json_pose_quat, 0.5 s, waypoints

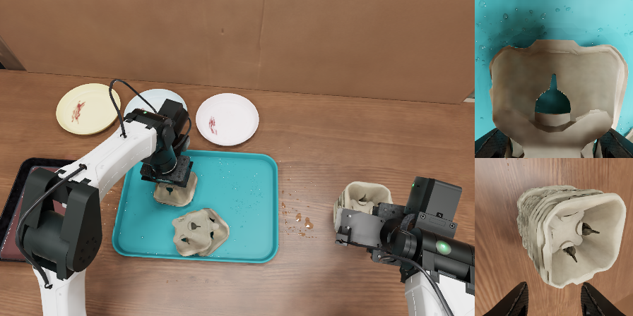R 269 -316 201, 45 -8 -89, 89 -8 45, 37. L 394 132 61, -1 -3 -100, -13 -99 3, 62. Camera 51 -42 847, 47 2 -88, 7 -100 2
{"right": {"position": [0.269, -0.316, 0.201], "rotation": [0.185, 0.719, 0.654, 0.142], "gripper": 0.037}, "left": {"position": [0.394, 0.132, 0.061], "rotation": [0.016, 0.998, -0.064, -0.004], "gripper": 0.062}}

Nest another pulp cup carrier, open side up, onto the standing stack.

{"right": {"position": [0.276, -0.248, 0.233], "rotation": [0.079, 0.733, 0.591, 0.329], "gripper": 0.038}, "left": {"position": [0.379, 0.117, 0.127], "rotation": [0.160, 0.979, 0.045, 0.117], "gripper": 0.021}}
